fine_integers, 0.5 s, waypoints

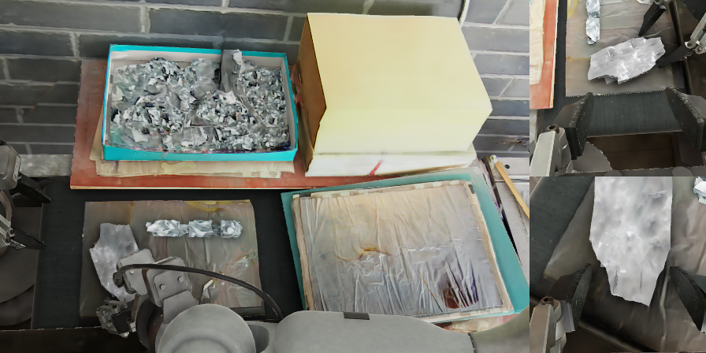R 475 228 12, 52 23 -82, 41 -91 0, 67. L 526 334 128, 0 -57 -82, -100 0 0, 59. Camera 150 205 866, 50 -18 -84, -10 -98 15
47501,22750,1216,-28198,-6014,-8787,6729,52597,33441,12790,18745,-18687,5872,5921

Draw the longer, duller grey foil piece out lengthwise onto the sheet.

47450,22800,1100,-28180,-6121,-8827,5612,52503,33482,12756,18862,-18578,6002,5986
